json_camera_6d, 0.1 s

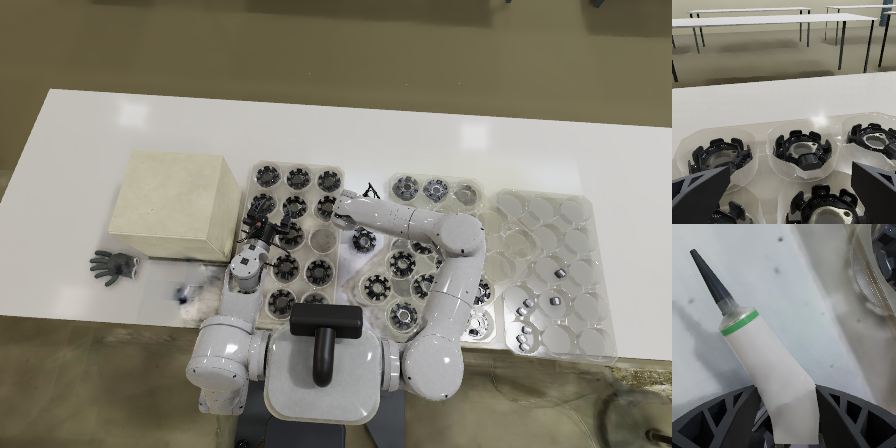R 98 11 1229, 27 17 95, 87 37 -31, 31. L -196 -61 1168, 22 -77 60, 97 23 -6, 80. Camera 1201, 2 -35 -94
{"right": {"position": [0.098, 0.011, 1.229], "rotation": [0.407, -0.912, 0.051, 0.874, 0.372, -0.312], "gripper": 0.031}, "left": {"position": [-0.196, -0.061, 1.168], "rotation": [0.092, -0.592, -0.801, 0.971, 0.233, -0.060], "gripper": 0.080}}

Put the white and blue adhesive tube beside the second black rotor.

{"right": {"position": [0.097, -0.003, 1.234], "rotation": [0.408, -0.911, 0.051, 0.874, 0.374, -0.310], "gripper": 0.010}, "left": {"position": [-0.196, -0.061, 1.168], "rotation": [0.092, -0.592, -0.801, 0.970, 0.234, -0.061], "gripper": 0.080}}
